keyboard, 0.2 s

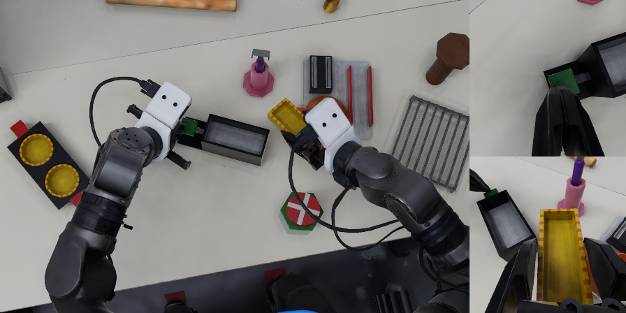R 97 871 295, -58 54 62, 74 2 67, 40. L -89 912 306, 36 79 49, 82 -2 -57, 0. Camera 958, 0 96 27, 100 0 0

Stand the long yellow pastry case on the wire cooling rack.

R> d43 f3 w4 e14 x2 L> r1
